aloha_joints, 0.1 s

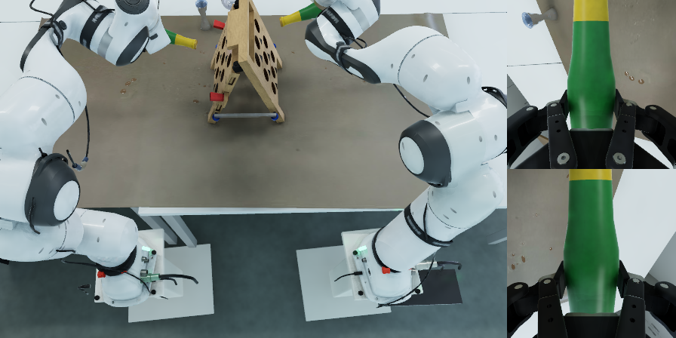R joints 39 1 -20 -111 -29 139 -66, 658 -229 297, 55 -14 -82, 82 27 50, 55. L joints -14 -15 -7 -127 25 138 70, 579 299 293, 52 19 -84, -85 26 -46, 55. Camera -228 -16 1160, 39 1 -92, -1 -100 -2
[-0.239, -0.256, -0.125, -2.212, 0.444, 2.402, 1.230, 0.63, 0.673, 0.013, -0.343, -1.930, -0.501, 2.423, -1.150, 0.63]

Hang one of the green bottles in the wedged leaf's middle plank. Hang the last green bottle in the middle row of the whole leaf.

[-0.136, -0.435, -0.281, -2.451, 0.828, 2.627, 0.897, 0.18, 0.656, -0.166, -0.301, -2.205, -0.968, 2.678, -0.797, 0.17]
